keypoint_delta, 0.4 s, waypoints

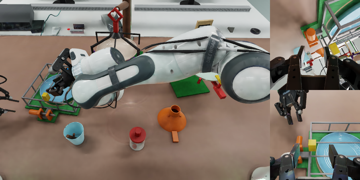R -326 553 483, -81 57 12, 15 -1 99, 52. L -500 629 432, 82 56 13, 14 -41 90, 37. Camera 728, 2 76 65, 100 -3 0

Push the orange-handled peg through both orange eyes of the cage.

R510497495501500503500501494 L499479493498500502500499510
